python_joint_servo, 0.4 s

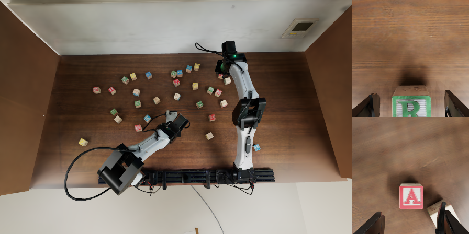R joints 4 144 135 -60 8 21, 578 -230 84, 38 -11 -92, -26 -96 1, 47. L joints -43 90 44 -26 -17 -37, 259 75 33, 40 2 -91, 0 -100 -2, 54. Camera 38 53 933, 30 0 -95, -1 -100 0
right.servo_j([0.077, 2.505, 2.355, -1.045, 0.140, 0.363])
right.gripper.move(0.047)
left.servo_j([-0.745, 1.578, 0.768, -0.446, -0.300, -0.650])
left.gripper.move(0.054)

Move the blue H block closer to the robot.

left.servo_j([-0.715, 1.536, 0.928, -0.532, -0.313, -0.568])
left.gripper.move(0.042)
